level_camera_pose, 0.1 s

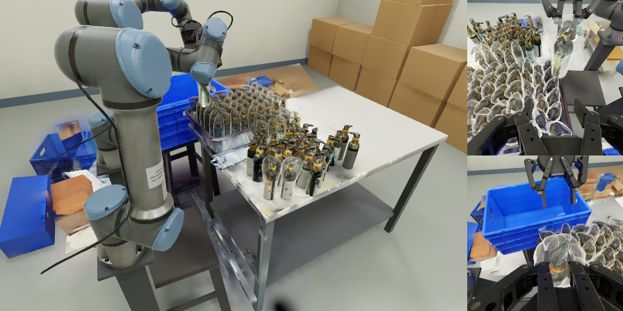R -129 401 1133, -24 69 68, 94 0 33, 23. L -161 422 1276, 30 71 -64, -90 0 -43, 64. Camera 761, 0 59 80, 100 0 0
R468600533476569568594500533023 L460606569530571436410500457064

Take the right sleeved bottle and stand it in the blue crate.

R467600535475569568594500535000 L462601552526571434407500464064
